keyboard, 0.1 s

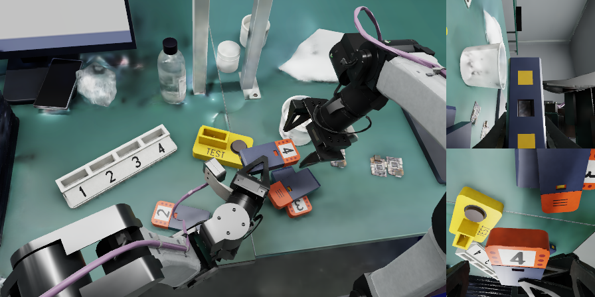R 191 555 346, -42 91 -5, 31 9 -95, 78. L 124 584 314, 44 1 90, 2 -100 0, 18. Camera 707, 7 86 51, 100 -8 0

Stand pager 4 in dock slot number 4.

R> a2 f5 k1 L> x18
